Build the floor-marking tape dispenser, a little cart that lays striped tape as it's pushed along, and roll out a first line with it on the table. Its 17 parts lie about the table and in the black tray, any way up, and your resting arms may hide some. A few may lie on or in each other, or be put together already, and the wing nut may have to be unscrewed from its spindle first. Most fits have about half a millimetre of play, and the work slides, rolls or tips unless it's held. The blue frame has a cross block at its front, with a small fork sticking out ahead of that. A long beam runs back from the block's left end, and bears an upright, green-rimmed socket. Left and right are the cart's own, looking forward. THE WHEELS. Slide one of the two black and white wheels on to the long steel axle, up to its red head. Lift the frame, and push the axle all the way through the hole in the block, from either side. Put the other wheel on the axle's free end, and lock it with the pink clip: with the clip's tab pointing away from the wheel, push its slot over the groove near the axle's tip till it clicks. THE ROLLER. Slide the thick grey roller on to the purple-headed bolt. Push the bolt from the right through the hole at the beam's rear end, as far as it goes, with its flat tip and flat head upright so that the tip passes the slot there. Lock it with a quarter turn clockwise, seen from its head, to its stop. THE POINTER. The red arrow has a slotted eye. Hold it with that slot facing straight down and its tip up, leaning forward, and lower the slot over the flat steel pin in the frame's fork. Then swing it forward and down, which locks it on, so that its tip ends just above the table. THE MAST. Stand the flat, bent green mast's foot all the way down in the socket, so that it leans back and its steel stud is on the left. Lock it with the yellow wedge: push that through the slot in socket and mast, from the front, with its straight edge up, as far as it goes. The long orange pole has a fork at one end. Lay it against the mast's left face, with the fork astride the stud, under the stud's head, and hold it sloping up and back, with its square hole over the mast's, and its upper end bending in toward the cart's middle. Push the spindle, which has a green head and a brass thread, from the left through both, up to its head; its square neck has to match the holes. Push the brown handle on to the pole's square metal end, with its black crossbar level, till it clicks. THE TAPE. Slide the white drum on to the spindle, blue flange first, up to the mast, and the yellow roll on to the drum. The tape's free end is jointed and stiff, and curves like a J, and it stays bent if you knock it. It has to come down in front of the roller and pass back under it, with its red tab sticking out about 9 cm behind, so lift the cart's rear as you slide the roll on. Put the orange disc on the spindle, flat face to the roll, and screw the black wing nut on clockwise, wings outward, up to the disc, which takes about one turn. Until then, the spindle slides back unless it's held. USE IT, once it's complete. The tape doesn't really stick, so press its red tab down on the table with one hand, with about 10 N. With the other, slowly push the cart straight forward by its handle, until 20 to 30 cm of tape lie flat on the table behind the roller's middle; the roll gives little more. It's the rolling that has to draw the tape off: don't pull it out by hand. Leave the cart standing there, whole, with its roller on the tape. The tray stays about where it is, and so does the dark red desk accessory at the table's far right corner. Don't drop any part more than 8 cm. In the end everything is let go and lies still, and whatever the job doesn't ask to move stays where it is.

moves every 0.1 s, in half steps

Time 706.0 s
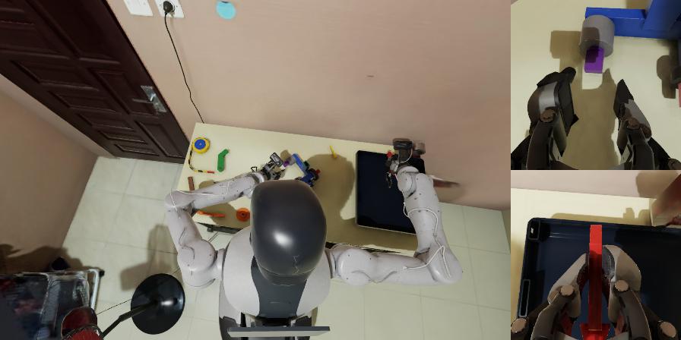C570 R661767367512568572599491492012e647711244 L531792361563552558566505425036e420738294

R433476533483488497490
R428480528481488496490
R426484520481488496490
R423486515481486496490
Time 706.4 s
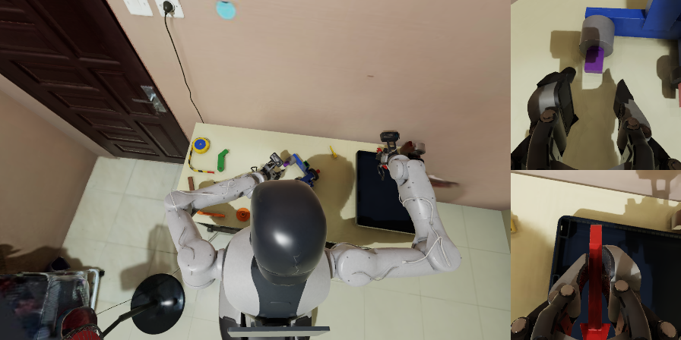C570 R647764371508578562599488501012e647708254 L531792361563552558566505425036e420738294

R424490506479486496490
R423492503479486496490
R421492503479486496490
R423492503479486496490
